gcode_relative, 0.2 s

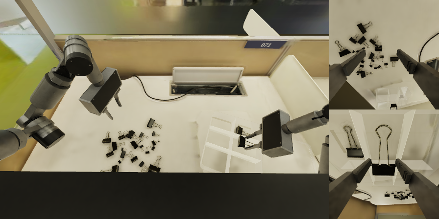R 397 -363 86, 11 27 -96, -93 37 -1, 50. L 499 223 187, 4 -2 -100, 94 -34 4, 64. Base. Head 0 54. Camera 147 -1 694, 58 2 -82, 1 -100 -1

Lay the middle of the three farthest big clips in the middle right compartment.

T1 G91 G1 X0.0 Y0.0 Z0.0 A0.0 B0.0 C0.0 S8.4
T2 G91 G1 X-7.2 Y26.1 Z-2.3 A0.9 B1.9 C0.6 S64.7
M100 (base) 0.0 0.0 0.1
